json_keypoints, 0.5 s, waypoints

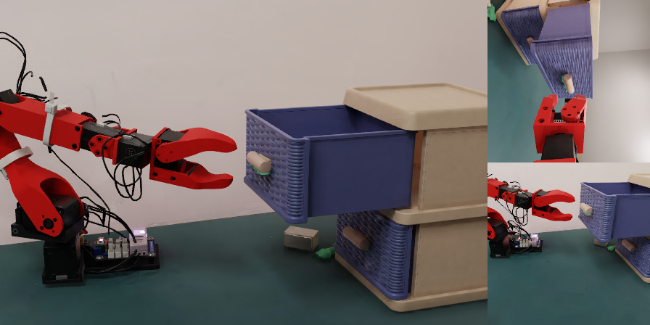R 140 -59 128, 91 -39 -15, 10 -15 98, 22. Camera 69 -628 287, 15 95 -27, 99 -16 0
{"arm": {"points": [31.2, -12.6, 146.1, 138.4, -55.7, 107.4, 142.5, -62.0, 149.1]}}

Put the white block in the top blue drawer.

{"arm": {"points": [24.8, 0.3, 151.3, 116.8, 28.2, 73.8, 136.8, -18.2, 102.7]}}
